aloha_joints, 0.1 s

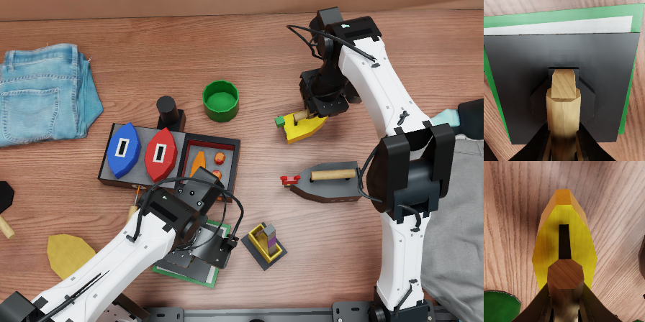R joints 12 131 119 -80 -10 84, 426 -129 101, -6 15 -99, -95 -31 1, 17. L joints -35 77 44 -59 -1 76, 155 141 65, -1 3 -100, -93 37 2, 17. Camera 25 31 893, 34 -1 -94, -3 -100 0
[-0.607, 1.339, 0.760, -1.028, -0.016, 1.324, 0.18, 0.207, 2.295, 2.077, -1.397, -0.176, 1.468, 0.19]

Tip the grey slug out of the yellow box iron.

[-0.610, 1.331, 0.747, -1.017, -0.004, 1.305, 0.42, 0.332, 2.339, 2.166, -1.425, -0.072, 1.491, 0.00]
